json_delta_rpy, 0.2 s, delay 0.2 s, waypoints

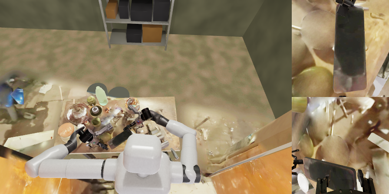R 364 143 34, -15 59 -80, 47 -66 -58, 59. L 224 304 11, 3 -33 -94, -73 -65 21, 0. Camera -120 -4 1319, 53 1 -85, 5 -100 2

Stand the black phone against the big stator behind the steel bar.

{"right": {"position": {"x": 0.1, "y": 0.1, "z": 0.0}, "rotation": {"roll": 0.0, "pitch": 0.0, "yaw": -0.1}, "grip": 0.85}, "left": {"position": {"x": -0.4, "y": 0.6, "z": 4.8}, "rotation": {"roll": 0.2, "pitch": 0.5, "yaw": 0.2}}}
